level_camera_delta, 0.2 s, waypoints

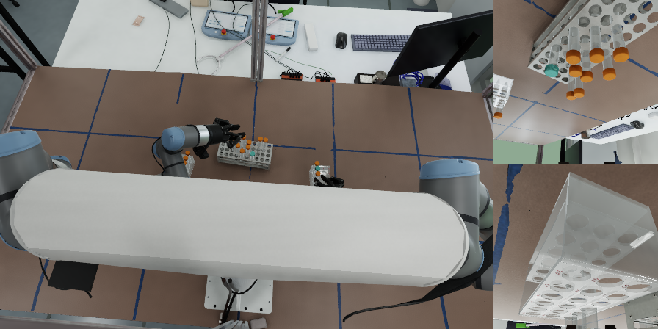R 314 1291 523, -33 57 75, -92 1 -40, 29. L -27 1123 659, 72 55 42, -51 1 86, 36. Camera 1394, 0 91 42, 100 0 0

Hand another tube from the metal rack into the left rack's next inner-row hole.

R505483489481500492499 L500499501500500501499
